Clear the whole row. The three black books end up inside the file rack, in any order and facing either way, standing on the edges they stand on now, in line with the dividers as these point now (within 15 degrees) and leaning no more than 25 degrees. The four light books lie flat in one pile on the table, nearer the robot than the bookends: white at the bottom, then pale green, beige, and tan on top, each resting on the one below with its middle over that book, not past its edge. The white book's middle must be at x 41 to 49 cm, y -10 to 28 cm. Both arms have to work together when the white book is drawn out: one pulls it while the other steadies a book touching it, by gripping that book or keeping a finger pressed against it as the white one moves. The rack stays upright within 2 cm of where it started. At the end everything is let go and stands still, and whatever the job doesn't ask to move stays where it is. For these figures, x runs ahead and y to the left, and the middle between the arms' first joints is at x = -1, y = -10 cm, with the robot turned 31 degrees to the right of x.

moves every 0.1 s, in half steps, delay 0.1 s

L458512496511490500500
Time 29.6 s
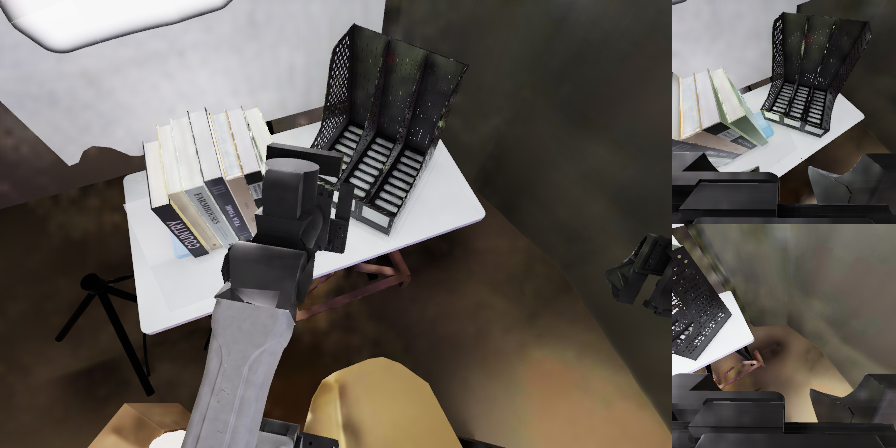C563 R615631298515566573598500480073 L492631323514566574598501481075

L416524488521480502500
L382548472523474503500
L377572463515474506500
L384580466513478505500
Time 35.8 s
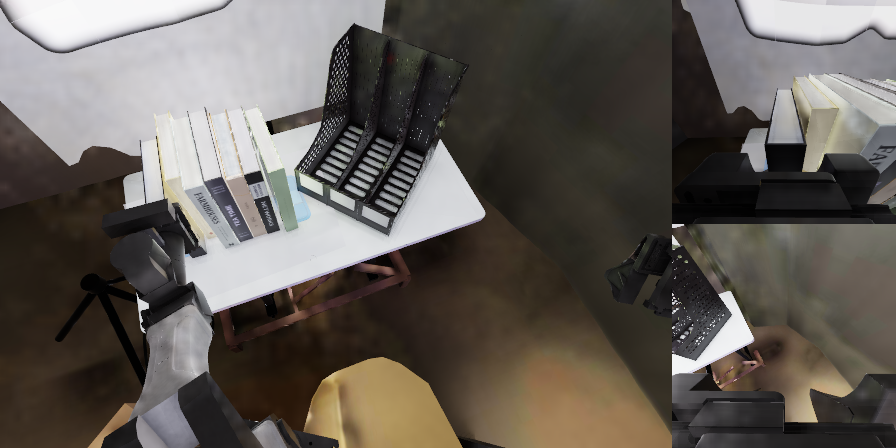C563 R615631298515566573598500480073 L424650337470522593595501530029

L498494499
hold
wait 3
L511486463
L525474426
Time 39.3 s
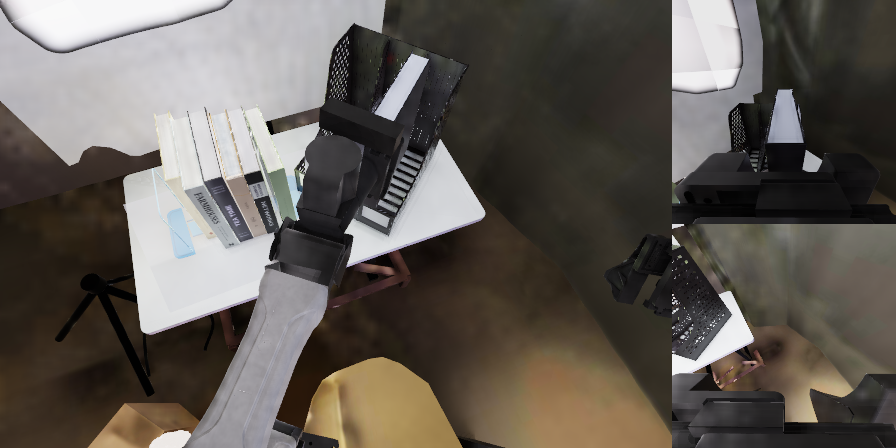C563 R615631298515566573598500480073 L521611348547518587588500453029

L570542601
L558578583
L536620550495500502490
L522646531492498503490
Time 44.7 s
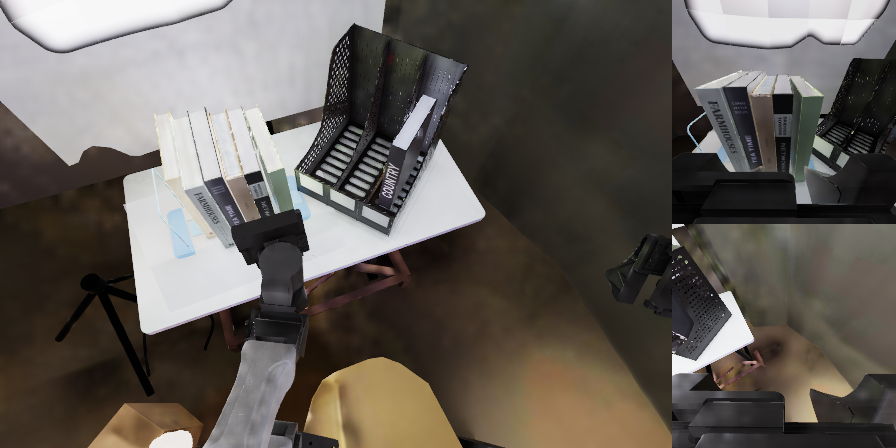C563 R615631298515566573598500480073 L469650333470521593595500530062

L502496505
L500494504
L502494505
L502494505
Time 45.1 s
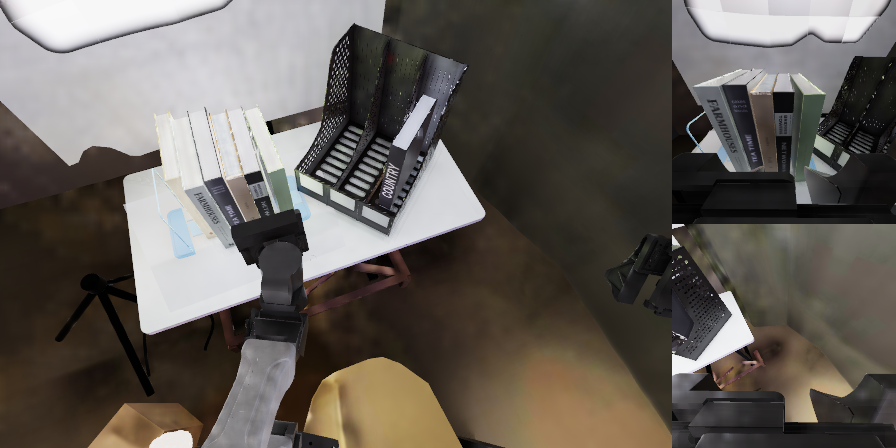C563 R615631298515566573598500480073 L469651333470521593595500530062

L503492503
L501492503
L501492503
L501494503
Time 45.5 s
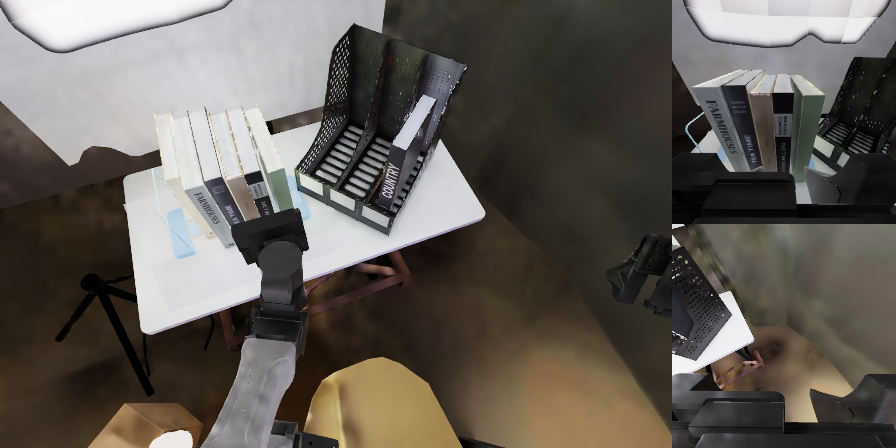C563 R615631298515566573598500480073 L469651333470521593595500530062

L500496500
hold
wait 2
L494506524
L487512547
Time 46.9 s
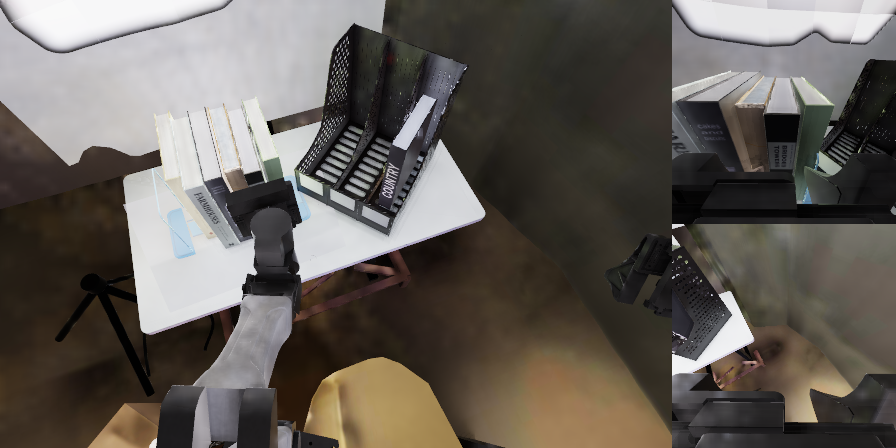C563 R615631298515566573598500480073 L466651348470520593595498531062

L491506516
L490506518
L490504518
L490506513
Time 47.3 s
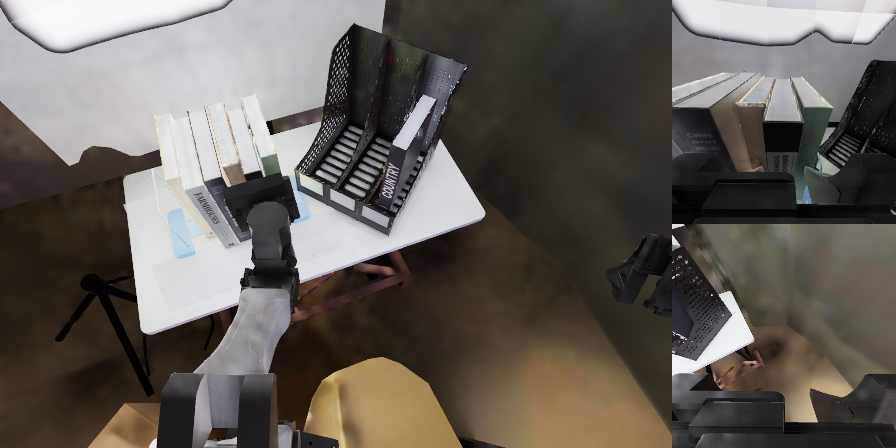C563 R615631298515566573598500480073 L465651350471520593595497530062

L492508508
L495508502
L497508503
L497508503
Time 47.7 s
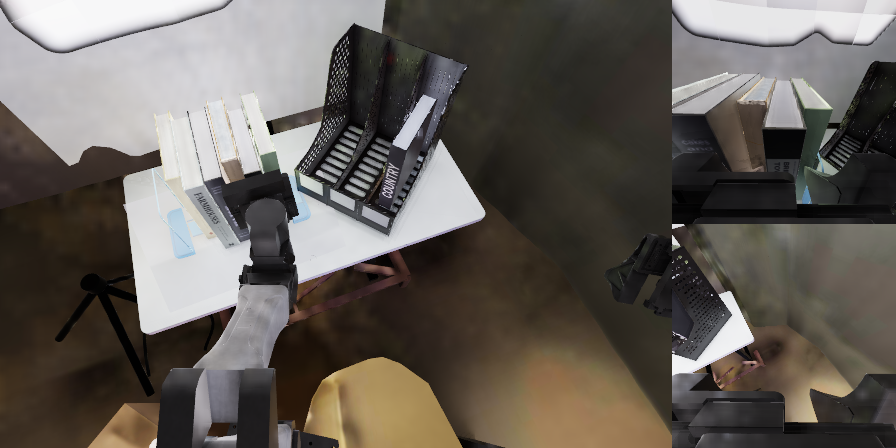C563 R615631298515566573598500480073 L464651351471520594595497530062

L497508503
L496508500497498503460
L496506500497498503460
L498502499499498502460
L502502501500500500473
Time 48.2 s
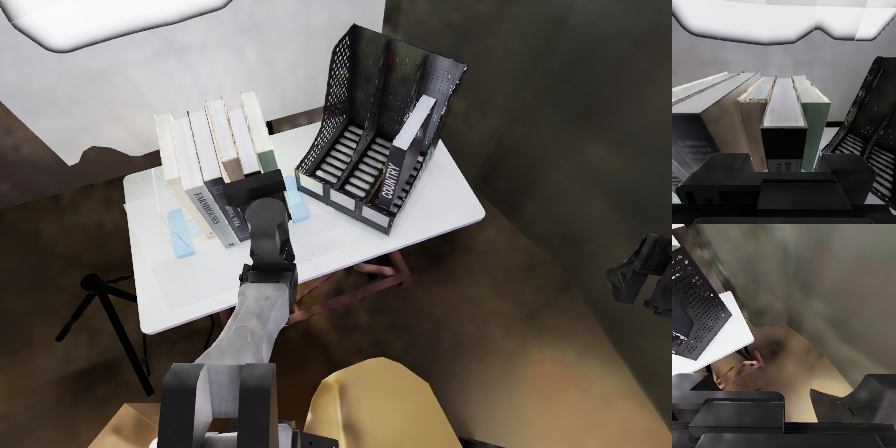C563 R615631298515566573598500480073 L463652351470521593595499531027

L503502499500500500474
L503502499500500500474
L503502499500500500474
L503496499
L503492499
L500492500
L500490500
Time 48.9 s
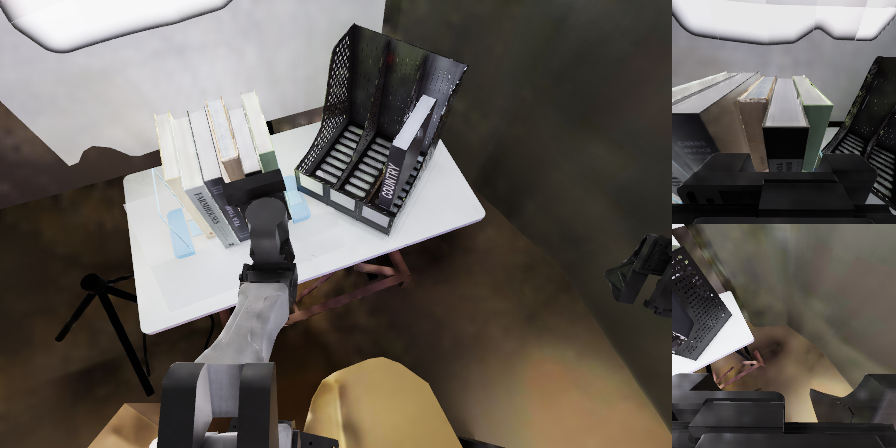C563 R615631298515566573598500480073 L463652351470521593595500531027

L502492501
L503492499
L501492498
L500492500
L500492500
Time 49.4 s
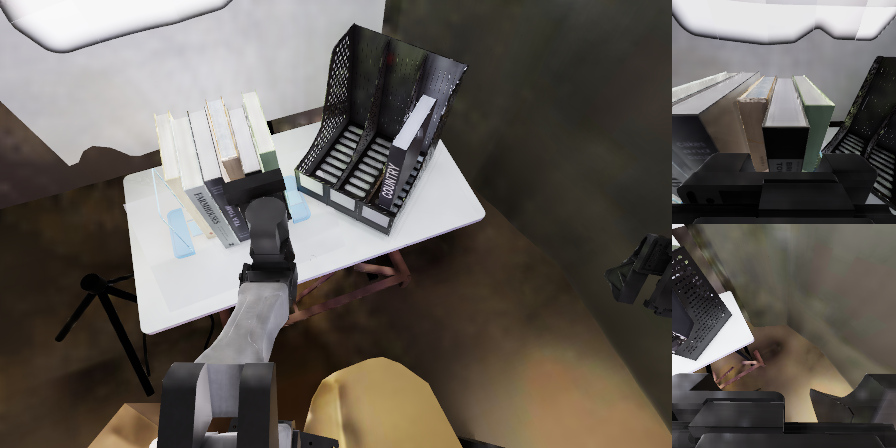C563 R615631298515566573598500480073 L463652352470521593595500531027

L501492498
L501492498
L501492498
L501492498
L499492497
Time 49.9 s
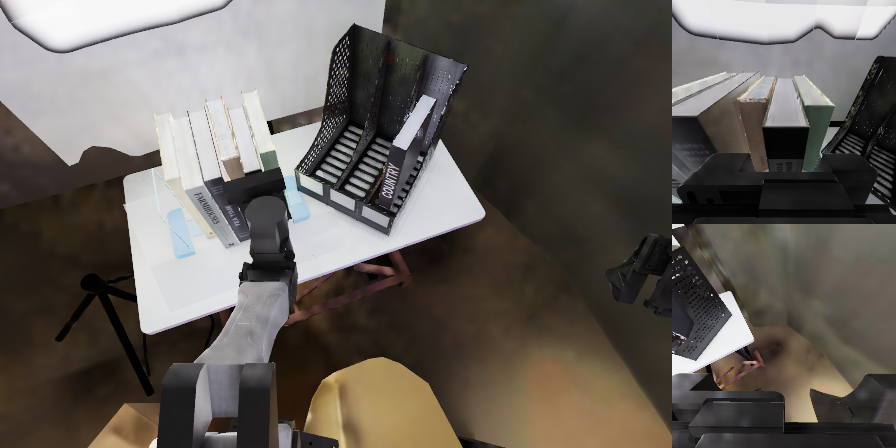C563 R615631298515566573598500480073 L463652352470521593595500531027

L498494499
L500494500
L500494500
L500494500
L500494500
L500496500
L500496500
L500496500
L500496500
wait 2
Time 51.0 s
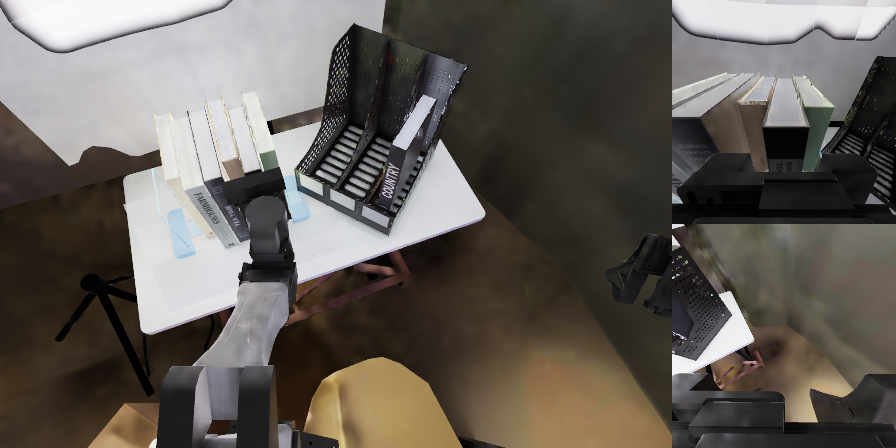C563 R615631298515566573598500480073 L463651351470521593595500531027

hold
hold
L500462489
L500426478
L506392461
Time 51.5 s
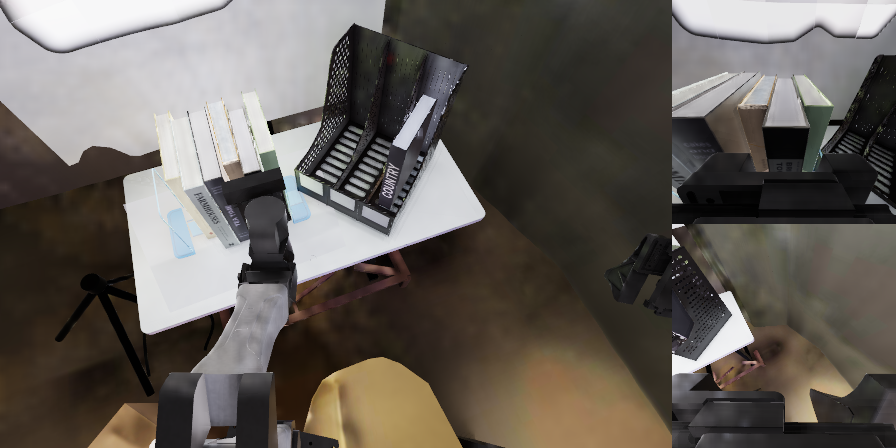C563 R615631298515566573598500480073 L464649348470525592595501531027

L509372452511500500490
L516372435511498500490
L523380425508498501490
L528388418506496500490
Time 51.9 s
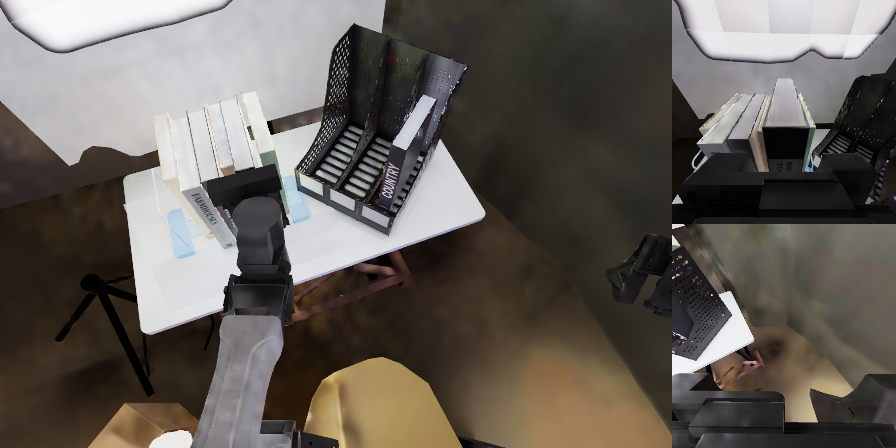C563 R615631298515566573598500480073 L467631336472524593596500529027

L526392418507496499490
L524390417507494499490
L520390415508494497490
L530396424508496497490
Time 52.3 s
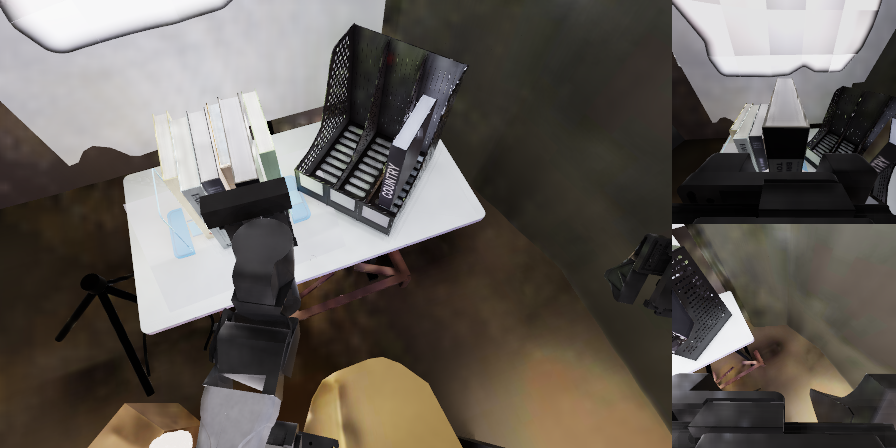C563 R615631298515566573598500480073 L472615320473523593596501527027

L540404430508500497490
L568448483505514498490
L586488532503528497490
L579524570497540501490
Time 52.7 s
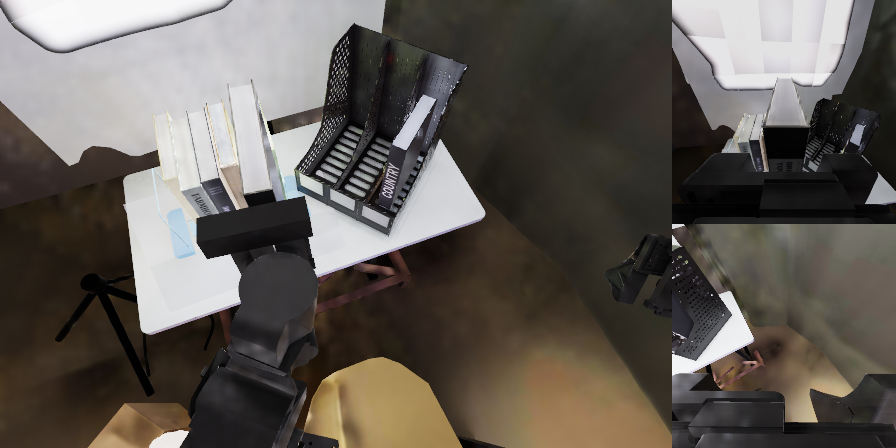C563 R615631298515566573598500480073 L482601313481516597598497519027

L574542588491552505490
L564554594489564511490
L560562595488570512490
L564566594486576512490
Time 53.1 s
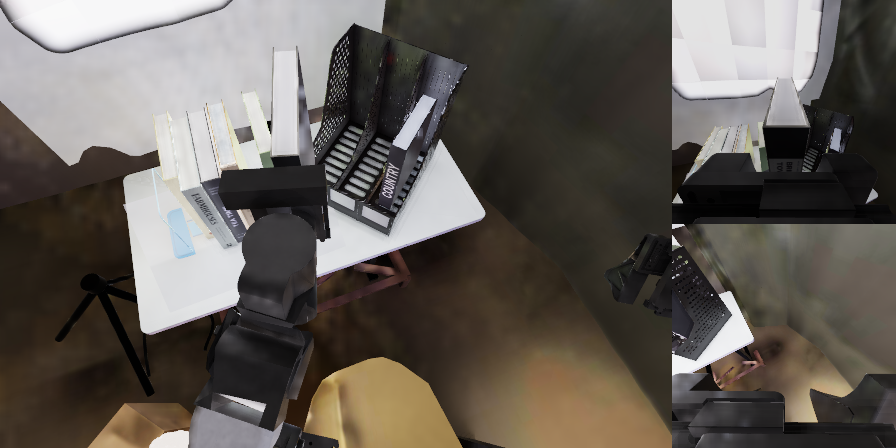C563 R615631298515566573598500480073 L488602328503514599600498498027

L571568593487580510490
L580556603491576507490
L583532611496570505490
L588508615501554503490
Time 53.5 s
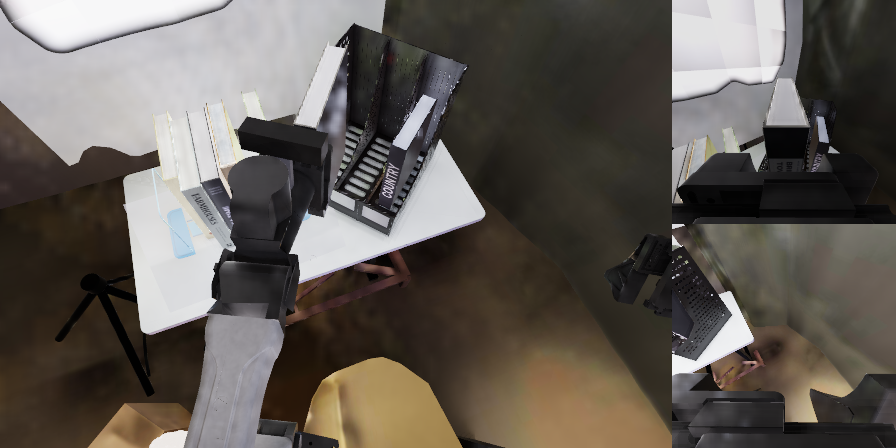C563 R615631298515566573598500480073 L497612345534521592594499465027

L586502616502538501490
L582504619502522501490
L584510620500514500490
L570550601497510501490
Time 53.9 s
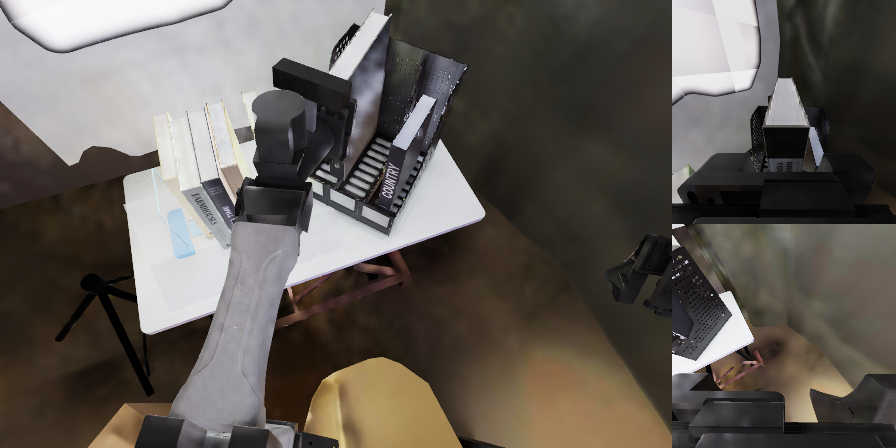C563 R615631298515566573598500480073 L509611365547519586588500452027

L549588584
L526626552493500501490
L515652532490498502490
L508676512486498503490
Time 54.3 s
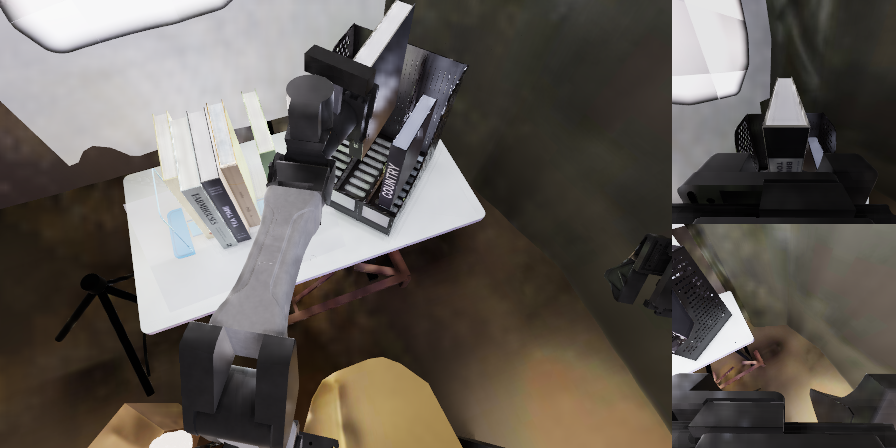C563 R615631298515566573598500480073 L515618375549512586587503450027

L508698508481500503490
L507690503477500503490
L506670500477500503490
L505630498481500503490
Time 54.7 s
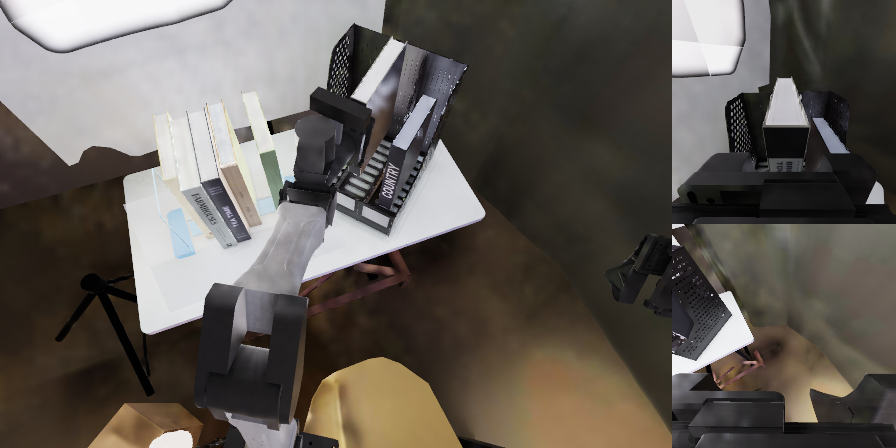C563 R615631298515566573598500480073 L515639376549515586587502450027

L506598496486500503490
L505576493488500502490
L505568493488500502490
L505568493486500503490
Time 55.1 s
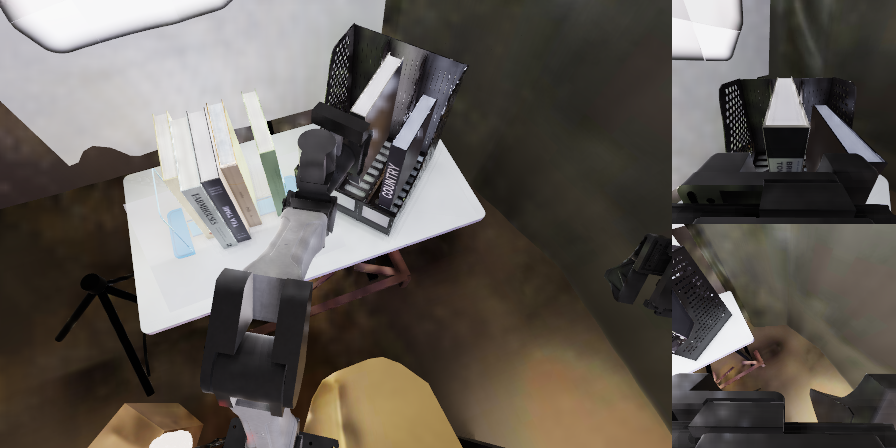C563 R615631298515566573598500480073 L515642376549514586587502451027

L505570493484500502490
L505568493484500502490
L505568493484500502490
L505560493486500503490
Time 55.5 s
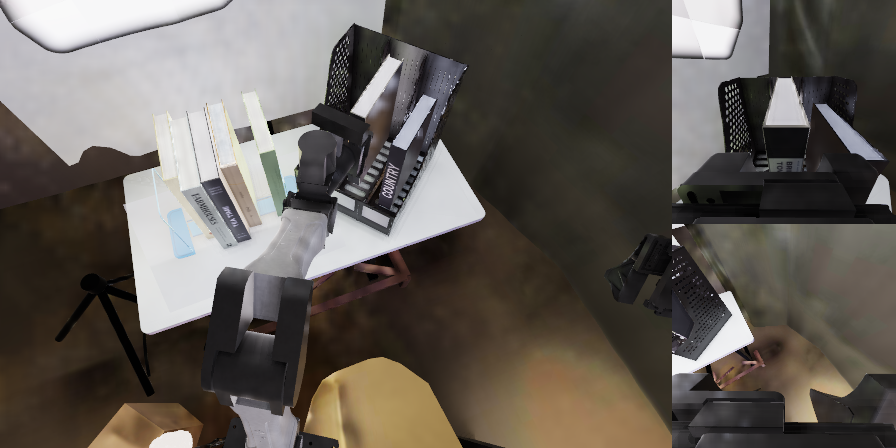C563 R615631298515566573598500480073 L515646376549516586587501450027

L504540495490500502490
L501514498
hold
hold
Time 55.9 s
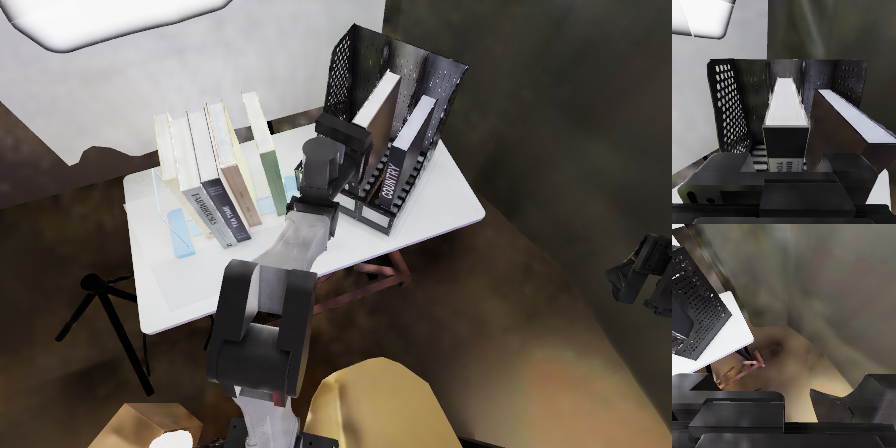C563 R615631298515566573598500480073 L516651375549520585587500450027

R455510509508492508460 L500500500500500500526
R410520518513484514460 L500500500500500500526
R370534519517478520460 L485494474500500500525
R360546513514478523463 L468488447
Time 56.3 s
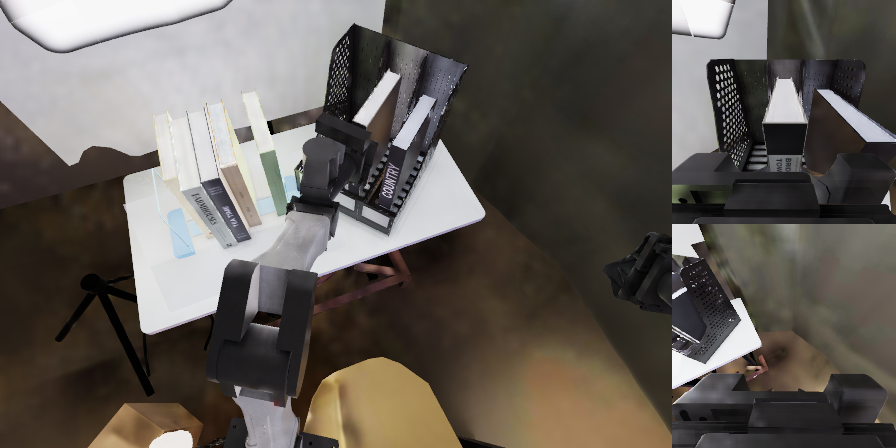C563 R607630302509560579599504486026 L516651375549520585587500450051

R363548512513480525484 L452472419
R365548511513482527500 L444438411507500499500
R369546512511484526500 L435418407512498498500
R372548511510484524500 L434420399511498500500
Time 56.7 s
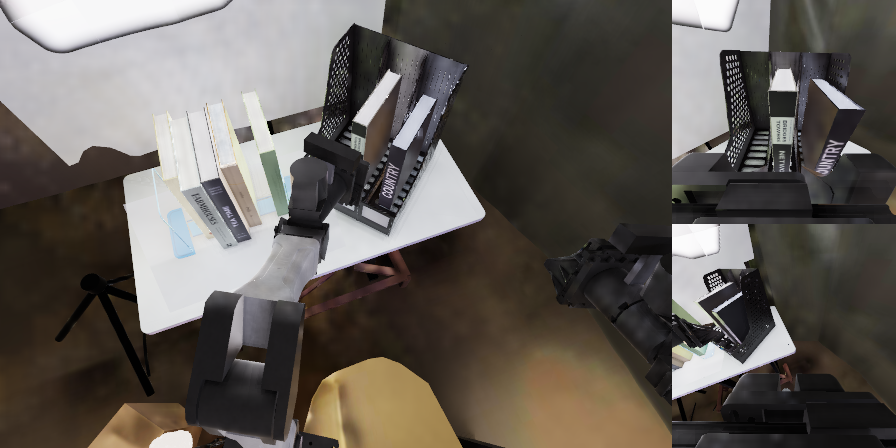C563 R580635307486547587598518506000 L508649361547522586588498452053

R373556514510484524500 L427442395506486500508
R373572514504484521500 L420458397504474500508
R374582510501484518500 L411476408504458500500
R374580510502482516500 L402488418503446499500
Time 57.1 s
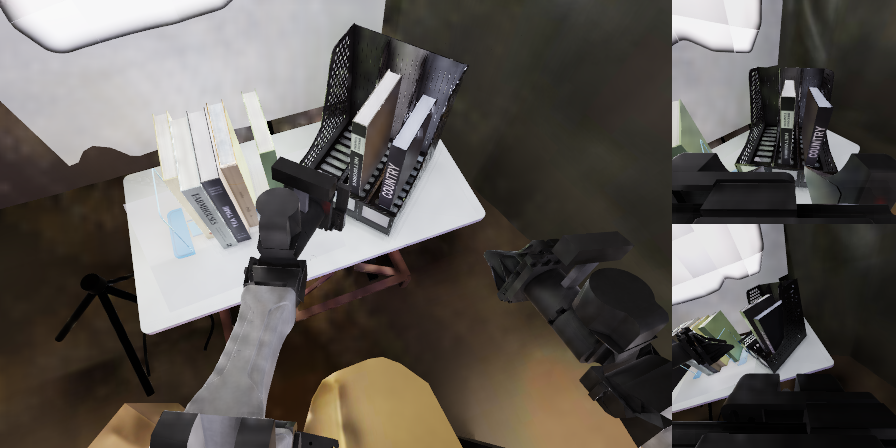C563 R557637312469531590593530522000 L497641343538520590592500461060

R376576511504482517500 L388500427501436498500
R378576512504482517500 L375506430502432496500
R378580512505482515500 L362510435502432496500
R376582511505482513500 L358514440501434498500
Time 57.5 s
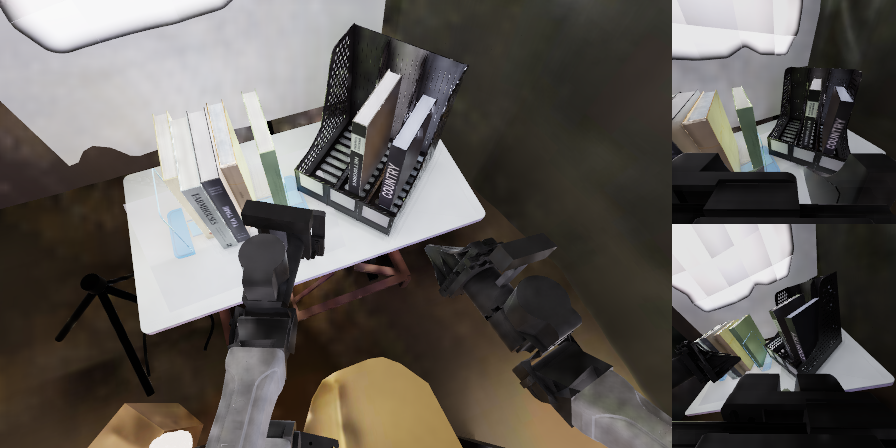C563 R534641316455515588585538537000 L481642331509520598600500491060

R375580514503482512500 L358520447501442498500
R374570521505482513500 L361526450501448498500
R371548533511482515500 L369530460499456497500
R367536537513482516500 L382528470501462498500
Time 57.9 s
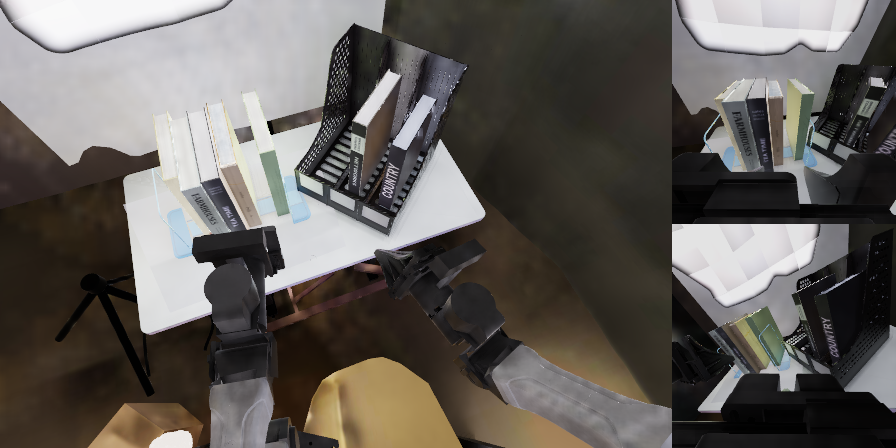C563 R514652320445505583577541549000 L457646324479521595598500522060

R366540539513482514500 L421520497501476498500
R367546537512480514500 L456526516499490497500
R369552538510480513500 L482522516
R368554540510480513500 L491508507
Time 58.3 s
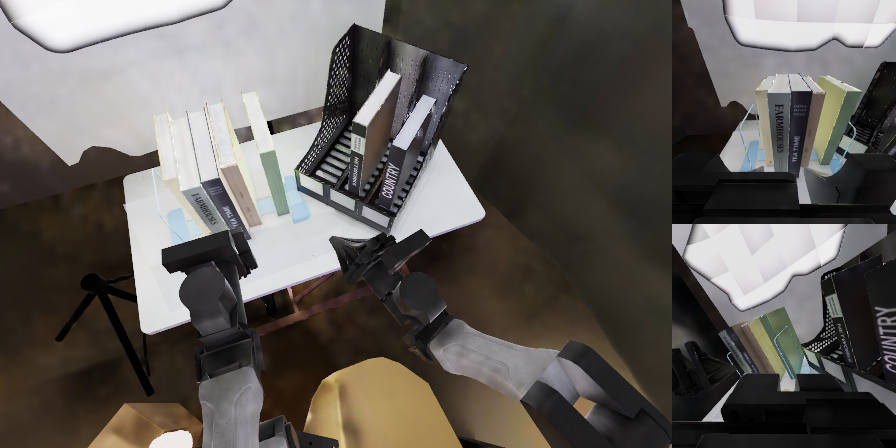C563 R493657329438492578569542559000 L447650325469521593595500532060

R372550537511482511500 L493496501
R373550533509482510500 L496494500
R398538520504486506500 L496494500
R421534508499490502500 L496494500
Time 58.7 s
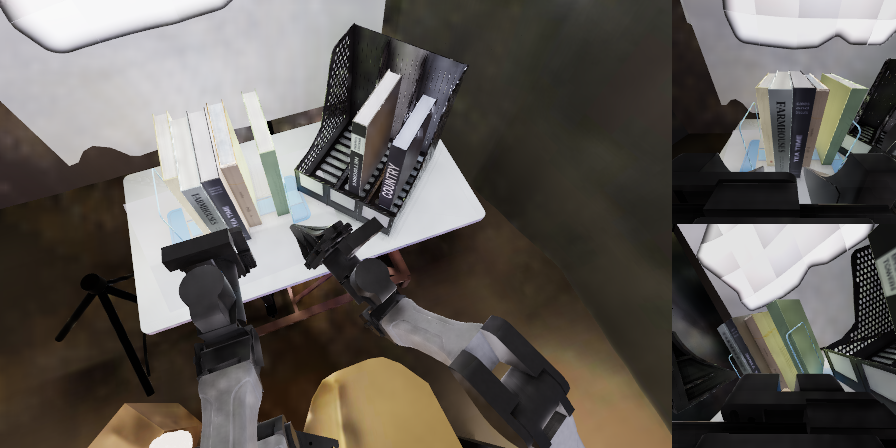C563 R474661337434482573561542567000 L447650325468521593595500532060

R453526498498492499500 L497494501
R472522495 L499496502
R483530493 L501496503
R486536492494496498500
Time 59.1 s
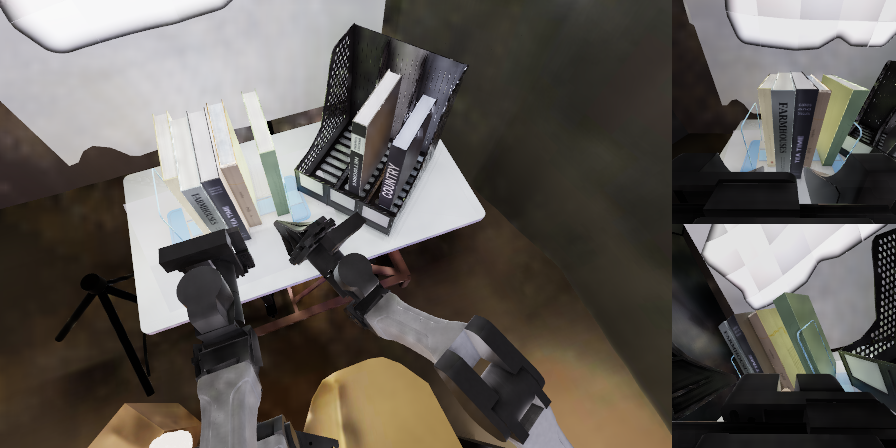C563 R470660338433480571560542568000 L446649325469520593595499532060

R486540492495496496500
R488540493495496496500
R489536491495496496500
R490522492
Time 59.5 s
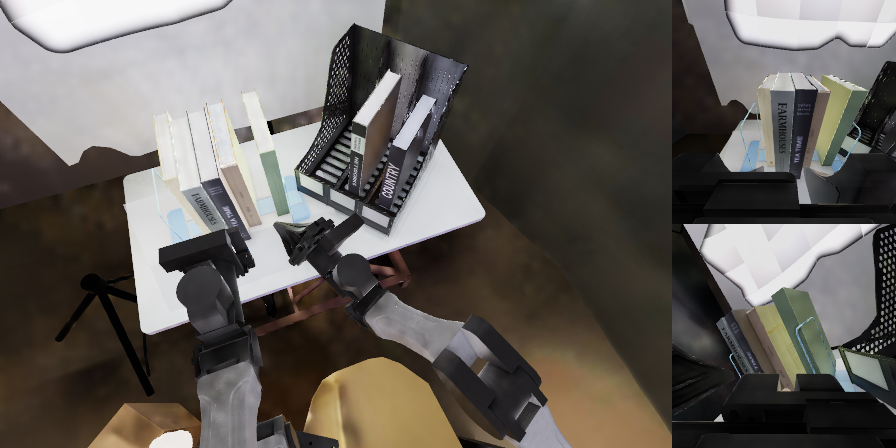C563 R469664338432483571560543568000 L446649325469520593595499532060

R493504495
R496492498
R499490502
R502496501
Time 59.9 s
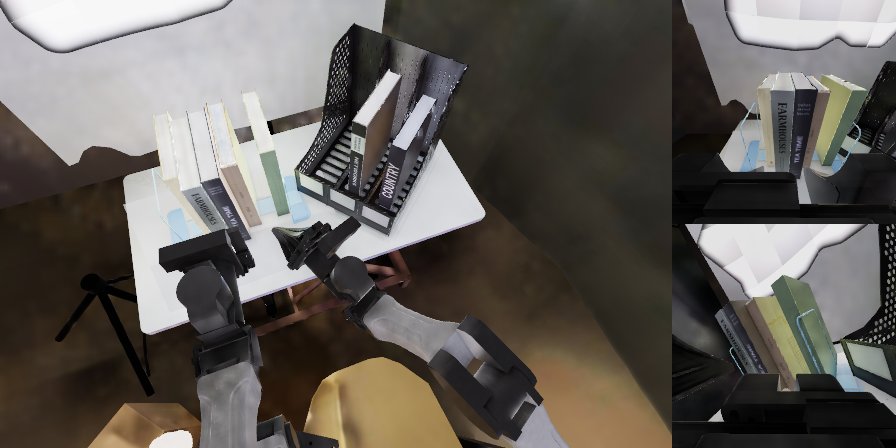C563 R468665337431483570559543568000 L446649325469520593595499532060

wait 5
R484494513 L492502518
R465492526 L485508535
R453490534 L481508544
R454500531 L482504542
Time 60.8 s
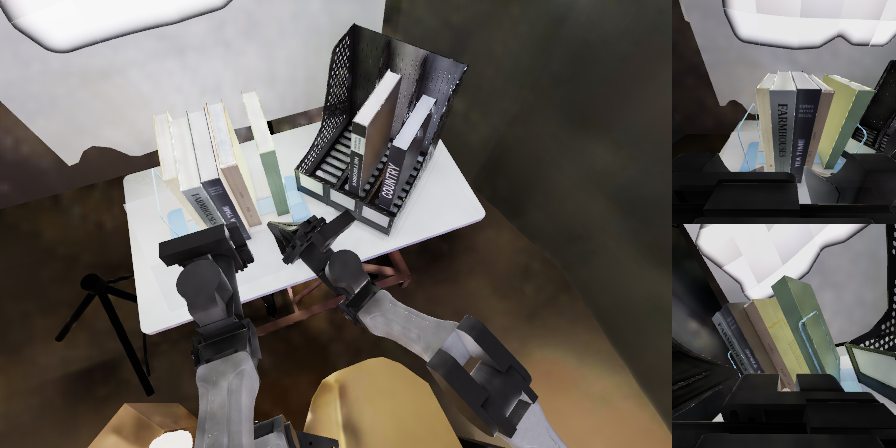C563 R464662341431482570559543569000 L445651329469521593595499532060

R469510517 L489496530
R477516514 L490492528
R479514515 L490492528
R484512513 L491492527
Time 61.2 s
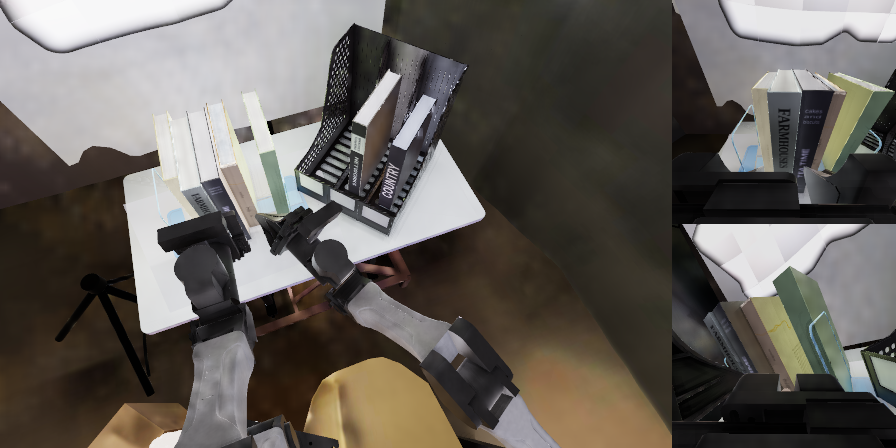C563 R459662344430483570558543569000 L443652334469521593595499532060

R485510511 L493492523
R485512511 L494494519
R486512512 L494492519
R487514510 L496494514
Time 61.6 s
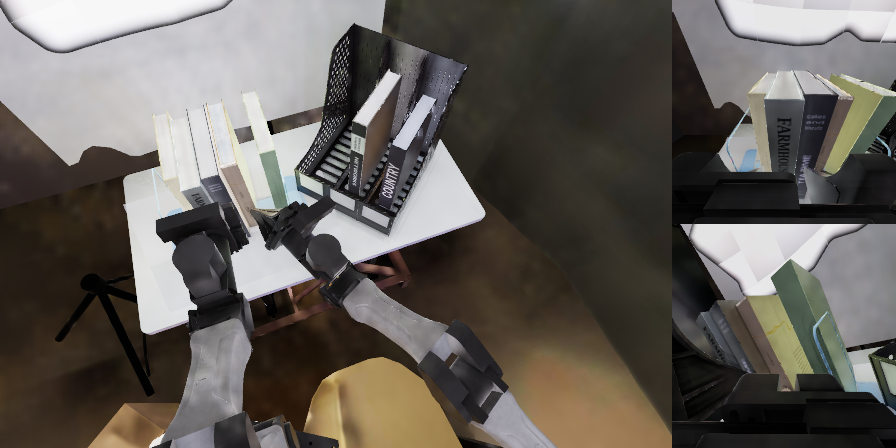C563 R456662346430482570558543569000 L442652337469521593595499532060

R487516510 L498494510
R486514512 L500492506
R491516507 L500492506
R495516502 L500492506
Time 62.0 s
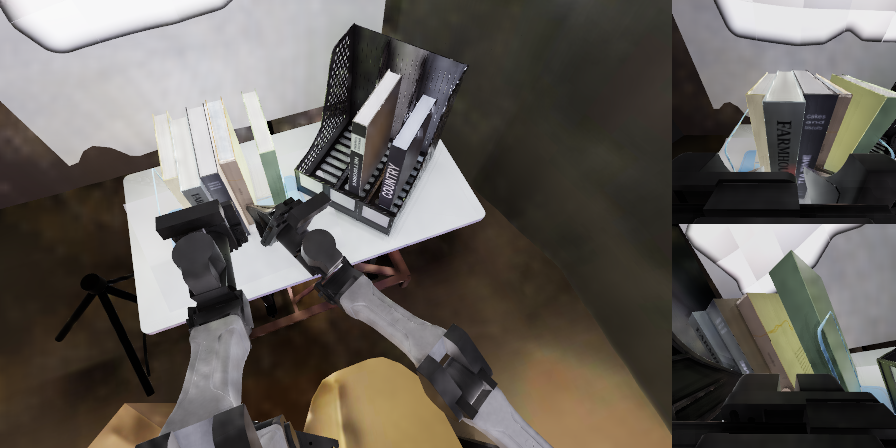C563 R454662348430482569558543569000 L442652338469521593595499532060

R498518499 L498492504
R500516500 L498494504
R498518499 L501494503
R500518500 L499496502
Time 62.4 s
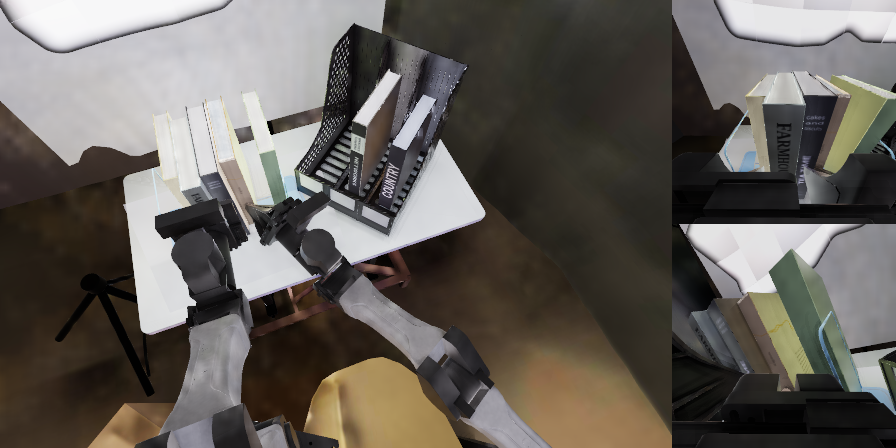C563 R454662348430482569558543569000 L441651338469520593595499532060

R500516500
R500514500 L500500500500502500460
R501510503 L500502500498502499460
R501508503 L501502498498500499460
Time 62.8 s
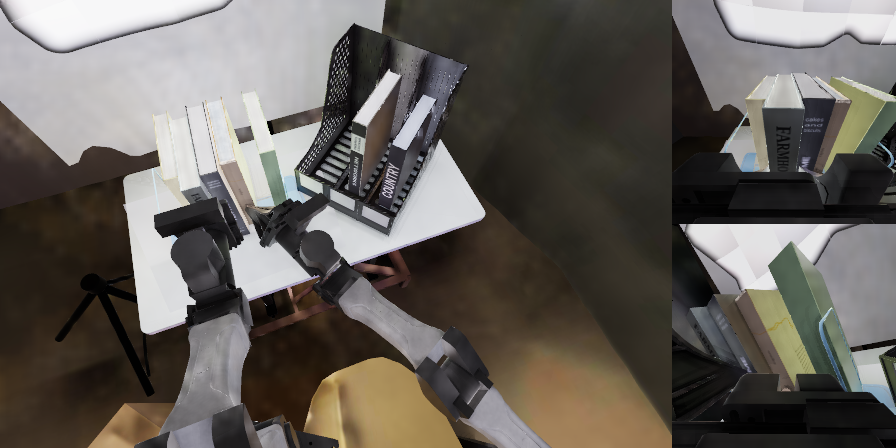C563 R454664348430483570558543569000 L441650338469520593595499532030

L503502499498500499471
R501494503 L503502499498502499471
R500488500 L503502499498502499471
R500488500 L503504499
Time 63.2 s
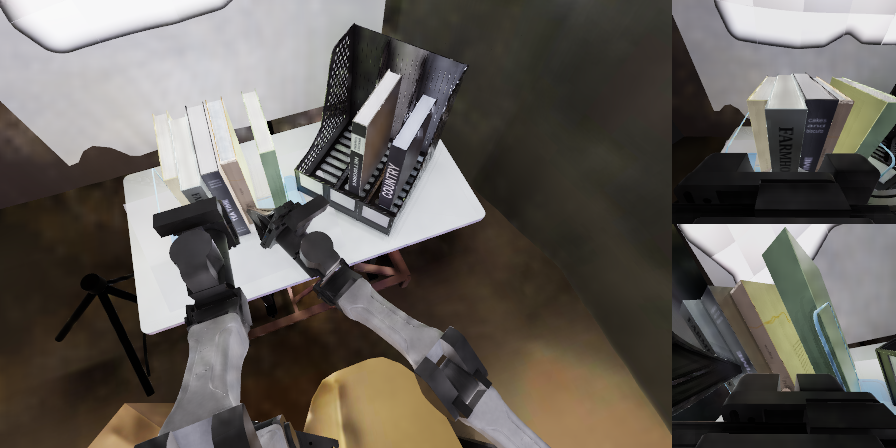C563 R454665348431484570559543568000 L441650338469520593595499532030

R500490500 L503502499
R500490500 L503502499
R500492500 L503502499
R500490500 L503502499
